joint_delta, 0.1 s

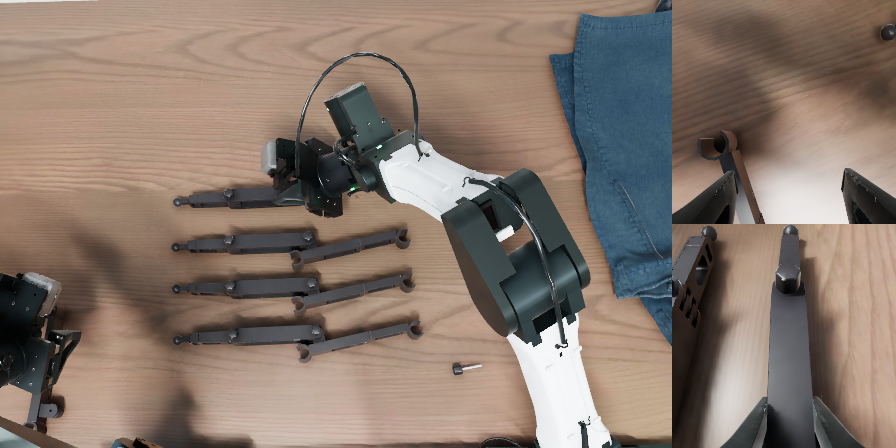R joints 30 134 88 -11 -46 -48, 395 113 30, -2 81 -59, 100 3 0, 19. L joints 58 81 44 -50 31 80, 187 394 87, 47 -22 -85, -38 -92 3, 52. Camera 30 19 907, 34 1 -94, -2 -100 -2

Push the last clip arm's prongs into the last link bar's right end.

R500500500500500500492 L542486487507438452501
